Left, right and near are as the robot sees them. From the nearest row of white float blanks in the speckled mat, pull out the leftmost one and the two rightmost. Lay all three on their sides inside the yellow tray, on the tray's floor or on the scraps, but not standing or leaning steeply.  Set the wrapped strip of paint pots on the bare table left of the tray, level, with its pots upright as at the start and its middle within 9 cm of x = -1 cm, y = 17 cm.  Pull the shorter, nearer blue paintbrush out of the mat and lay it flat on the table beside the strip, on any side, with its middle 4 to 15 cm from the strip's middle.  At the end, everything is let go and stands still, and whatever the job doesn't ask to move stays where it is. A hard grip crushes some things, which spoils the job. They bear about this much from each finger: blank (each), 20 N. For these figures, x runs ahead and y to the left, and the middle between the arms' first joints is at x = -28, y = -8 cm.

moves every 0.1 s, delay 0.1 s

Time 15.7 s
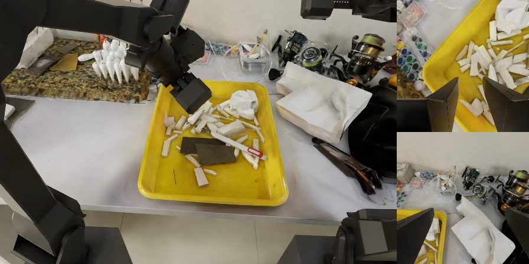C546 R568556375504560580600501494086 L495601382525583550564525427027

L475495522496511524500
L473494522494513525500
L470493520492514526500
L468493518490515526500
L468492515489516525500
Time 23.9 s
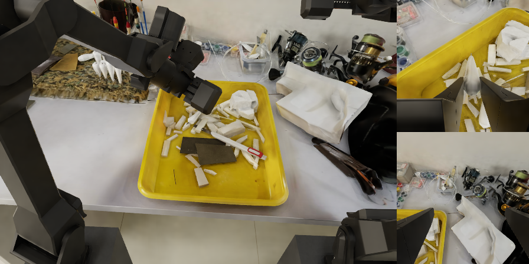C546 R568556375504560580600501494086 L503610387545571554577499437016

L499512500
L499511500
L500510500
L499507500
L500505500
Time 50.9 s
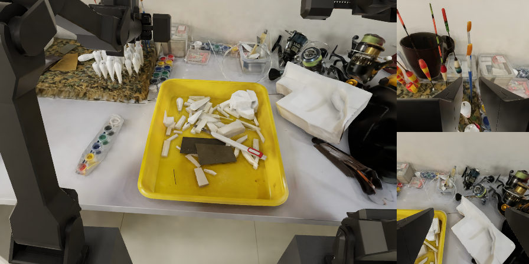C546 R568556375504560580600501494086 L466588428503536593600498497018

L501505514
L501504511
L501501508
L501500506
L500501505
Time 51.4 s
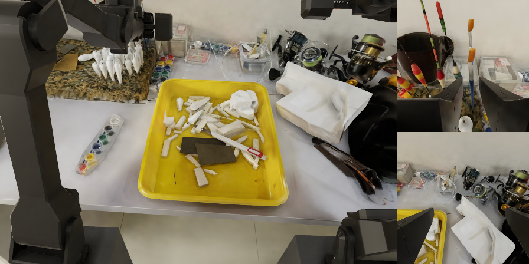C546 R568556375504560580600501494086 L467590433503536593600498497018

L500501502501500500495
L500501500500500500495
L500500500500500500493
hold
L500499500500500500495
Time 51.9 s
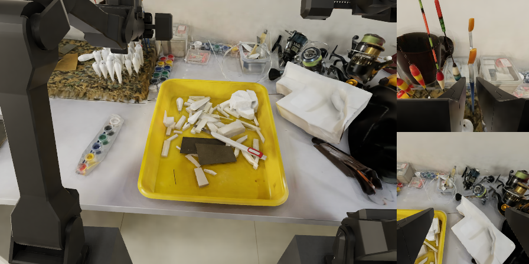C546 R568556375504560580600501494086 L467590434503536593600497497009

L500500500500500500495
L500497500500500500495
L500494500
L500487500
L500481500
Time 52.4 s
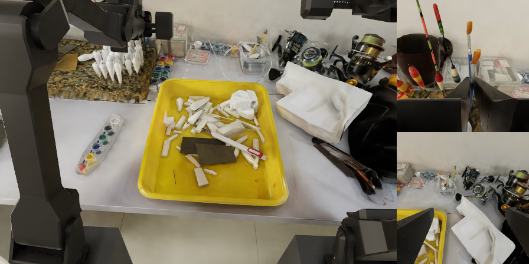C546 R568556375504560580600501494086 L467589434504537593600497497003

L500470498501500500506
L499462496
L500454493
L499448490
L498452480493501502500
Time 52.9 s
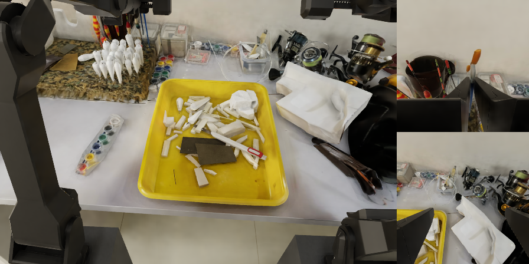C546 R568556375504560580600501494086 L467572433504536593600497497003

L497457472486502504500
L495463462482502505500
L493467457481501505500
L492468454481501505500
L490466454481501505500
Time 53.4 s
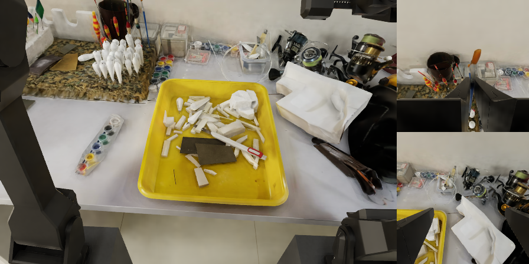C546 R568556375504560580600501494086 L464551417502558581600503495003

L494480472489501503500
L498495490496501501500
hold
hold
hold
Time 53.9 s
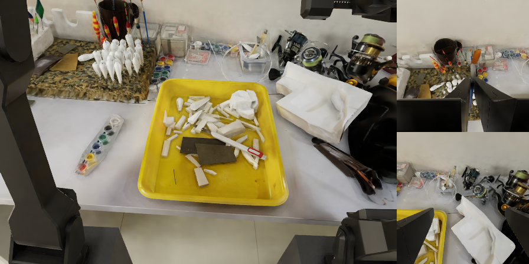C546 R568556375504560580600501494086 L462544408501569573600506493003

hold
L494513499496499502500
L481548497484497504500
L463591488469495506500
L449623470456493505500
L445630445450493503500
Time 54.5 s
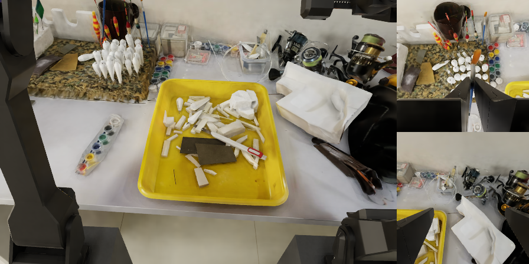C546 R568556375504560580600501494086 L452567405494586550599510496003

L451618424449493499500
L463594415453494496500
L476564424463495494500
L489535449477497495500
L496513479490499497500
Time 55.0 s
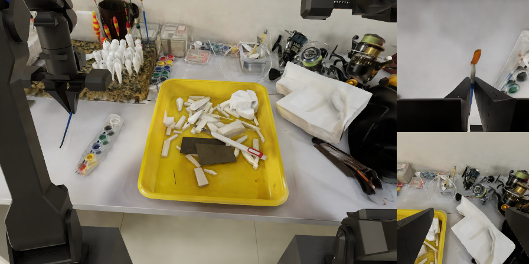C546 R568556375504560580600501494086 L432614371496597477600505500003

L500503497
hold
hold
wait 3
L500504500
L500508500
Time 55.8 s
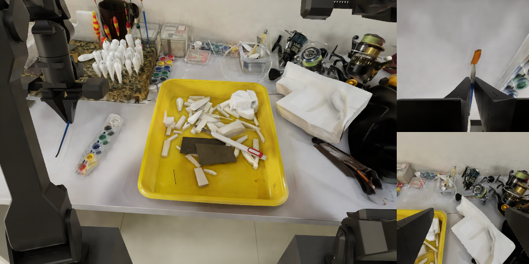C546 R568556375504560580600501494086 L432616368497596472600503500003

L500511500
L500512500
L500509500
L500509499
L500506500
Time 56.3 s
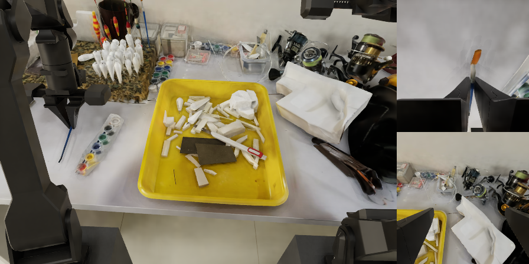C546 R568556375504560580600501494086 L432621368497596472600503500003

L500505500
L500502498500500500521
L500501498500500500521
L500500500500500500513
hold
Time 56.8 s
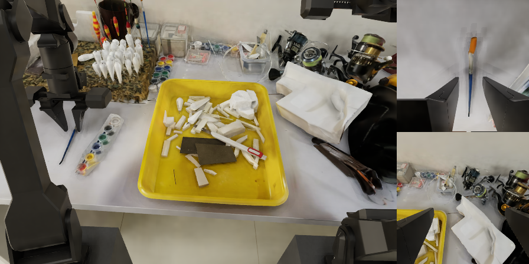C546 R568556375504560580600501494086 L432622368497596472600503500025

L500494500
L500489499
L500475499507500500500
L500464500514499499500
L500453500517499499500
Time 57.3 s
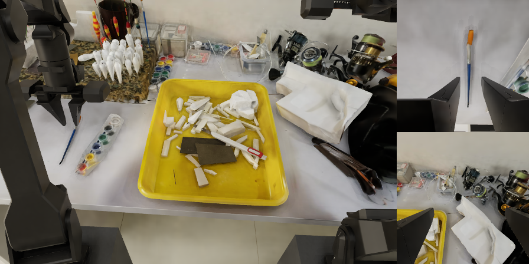C546 R568556375504560580600501494086 L432615368497597478600503500024

L501448500517499499500
L500467500510499499500
L500489499503500500500
hold
hold
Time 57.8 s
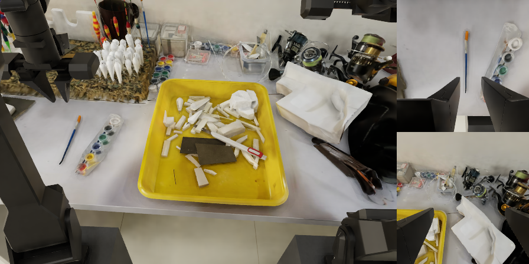C546 R568556375504560580600501494086 L432600368499600496600501502024

hold
hold
hold
hold
hold
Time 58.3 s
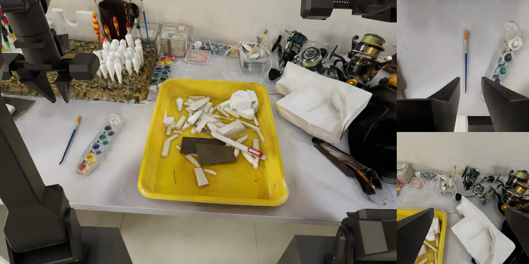C546 R568556375504560580600501494086 L432600368499600495600501502024

hold
hold
hold
hold
hold
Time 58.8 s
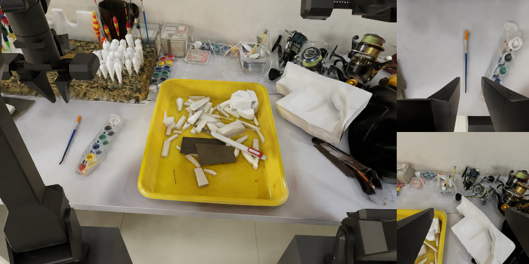C546 R568556375504560580600501494086 L432600368499600495600501502024

hold
hold
hold
hold
hold
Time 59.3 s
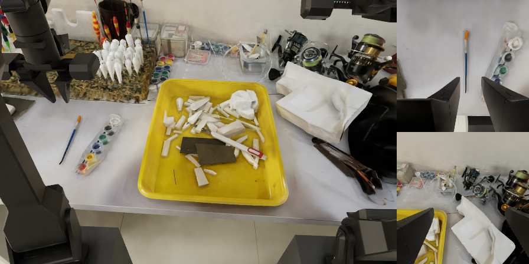C546 R568556375504560580600501494086 L432600368499600495600501502024

done
